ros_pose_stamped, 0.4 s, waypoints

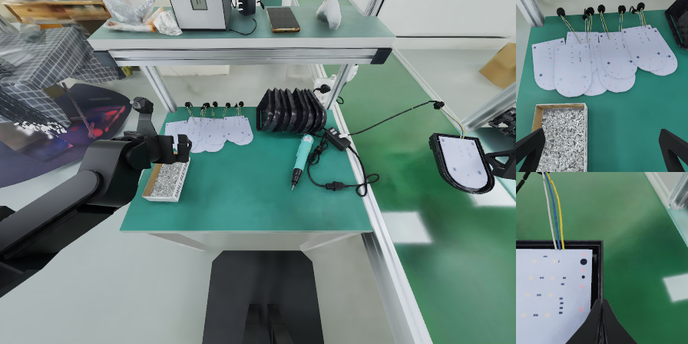R 473 -602 175, 77 -16 -62, -19 -98 2, 2. L 512 264 184, 74 -6 -67, -8 -100 0, 97. Base. Camera 217 26 537, 50 0 -87, 0 -100 0
right_pose: {position: {x: 0.4729, y: -0.6015, z: 0.1752}, orientation: {x: 0.895, y: -0.080, z: 0.436, w: 0.052}}
right_gripper: {position: 0.0018}
left_pose: {position: {x: 0.5117, y: 0.2641, z: 0.1844}, orientation: {x: 0.912, y: -0.038, z: 0.408, w: 0.015}}
left_gripper: {position: 0.0966}
base: {forward: 0.0000, left: 0.0000, turn_left: 0.000}

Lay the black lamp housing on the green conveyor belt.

right_pose: {position: {x: 0.4734, y: -0.6220, z: 0.1348}, orientation: {x: 0.892, y: -0.105, z: 0.435, w: 0.062}}
right_gripper: {position: 0.0000}
left_pose: {position: {x: 0.5115, y: 0.2643, z: 0.1838}, orientation: {x: 0.912, y: -0.039, z: 0.408, w: 0.014}}
left_gripper: {position: 0.0977}
base: {forward: 0.0000, left: 0.0000, turn_left: 0.001}
